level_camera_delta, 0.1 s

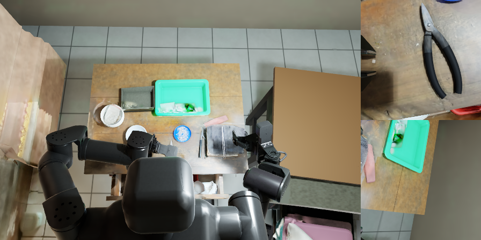R 274 1055 300, -25 59 77, 96 3 28, 107. L -126 1231 226, 0 100 0, -24 0 -97, 21. Camera 1259, 1 95 30, 100 -1 0

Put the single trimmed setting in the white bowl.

L502501500500500500499
